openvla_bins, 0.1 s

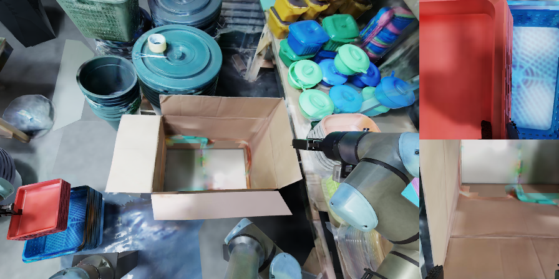R 305 9 633, -16 -6 98, -99 0 -17, 87. L -819 311 849, 12 42 90, -96 27 0, 13. Camera 1574, 13 -42 -90

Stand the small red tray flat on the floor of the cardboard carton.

128 128 128 128 128 128 255 145 115 117 129 126 127 0
